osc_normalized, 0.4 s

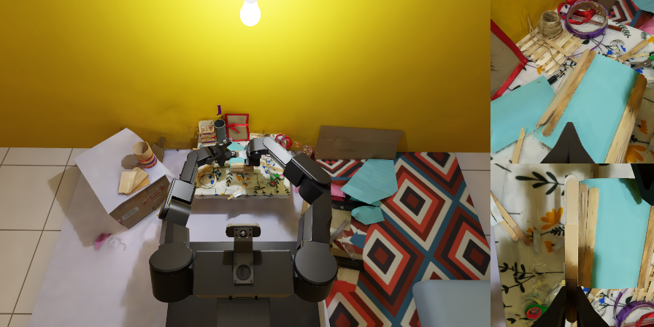R 549 -26 135, 11 16 -98, 99 4 12, 8. L 612 58 110, 41 -70 -59, -87 -49 -1, 0. Camera -115 -2 1321, 49 0 -87, 0 -100 1

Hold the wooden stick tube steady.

[0.074, 0.025, -0.096, -0.033, -0.028, -0.002, 0.91, 0.000, 0.000, -0.017, 0.000, 0.000, 0.000, 1.00]
